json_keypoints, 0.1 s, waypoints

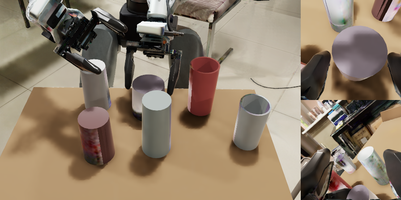R 359 -92 97, 74 67 -3, 52 -60 -60, 65. L 315 -24 -13, 74 -20 -65, -26 -97 1, 74. Camera 806 -57 374, -75 5 -66, 8 100 -1
{"right": {"points": [270.0, -172.4, 100.1, 337.0, -66.5, 122.2, 381.2, -117.5, 71.2]}, "left": {"points": [226.3, 0.3, 64.5, 302.7, -69.3, -12.5, 326.8, 21.3, -13.3]}}

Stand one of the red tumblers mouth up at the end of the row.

{"right": {"points": [270.3, -172.8, 99.9, 336.6, -66.3, 122.2, 381.3, -117.5, 70.8]}, "left": {"points": [234.9, -1.8, 59.0, 310.4, -72.2, -18.5, 335.8, 19.5, -18.7]}}
